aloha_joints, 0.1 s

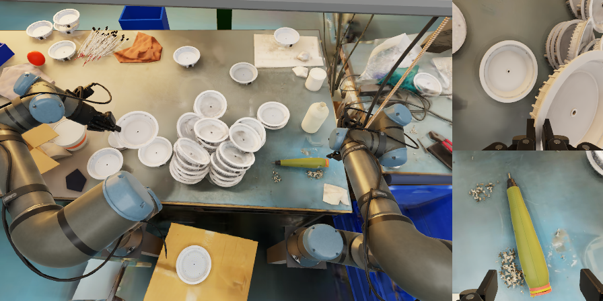R joints -97 -79 -124 -64 110 -84, 383 -476 185, 10 34 -93, 97 -24 2, 81. L joints -46 -72 -111 -105 67 38, 368 402 288, 9 -50 -86, 15 -85 51, 10. Camera -107 -49 1074, 46 2 -89, 5 -100 1
[-0.810, -1.257, -1.941, -1.838, 1.161, 0.660, 0.11, -1.701, -1.379, -2.166, -1.124, 1.912, -1.459, 0.93]

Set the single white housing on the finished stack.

[-1.038, -1.302, -1.939, -1.710, 1.116, 0.472, 0.01, -1.703, -1.510, -2.179, -1.084, 1.894, -1.716, 0.92]
